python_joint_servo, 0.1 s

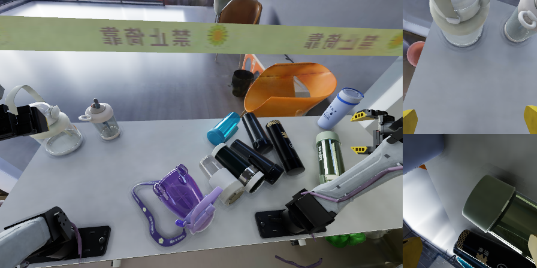R joints -67 110 89 -67 -37 28, 232 -608 125, 57 21 -80, -82 16 -54, 94. L joints 20 52 68 -76 0 0, 184 378 236, 46 17 -87, 35 -94 0, 93. Camera -95 -5 542, 64 -10 -76, -10 -99 5
right.servo_j([-1.177, 1.912, 1.550, -1.178, -0.649, 0.495])
right.gripper.move(0.094)
left.servo_j([0.353, 0.916, 1.184, -1.328, 0.000, -0.002])
left.gripper.move(0.093)

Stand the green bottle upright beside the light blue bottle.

right.servo_j([-1.149, 1.803, 1.461, -1.195, -0.521, 0.273])
left.gripper.move(0.094)
